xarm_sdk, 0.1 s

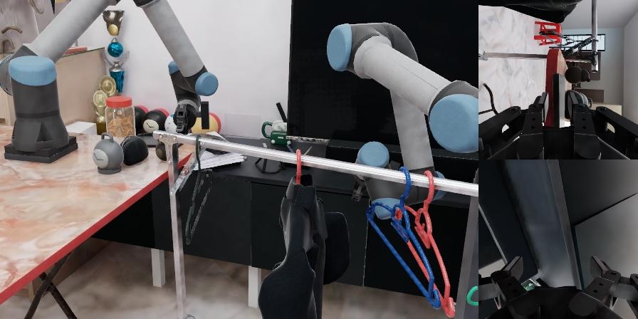R 355 -259 610, 82 12 -55, -56 25 -79, 84. L 267 293 742, -96 -24 -15, -15 -3 99, 26. Camera -1286 -336 1213, 91 26 -32, 27 -96 0
right.set_servo_cartesian([354.8, -259.5, 610.1, -125.1, 15.9, -92.6])
right.set_gripper_position(844)
left.set_servo_cartesian([266.5, 293.0, 741.9, 98.5, -0.6, -76.0])
left.set_gripper_position(259)

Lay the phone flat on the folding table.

right.set_gripper_position(846)
left.set_servo_cartesian([262.0, 298.7, 751.1, 108.3, -0.7, -79.6])
left.set_gripper_position(257)
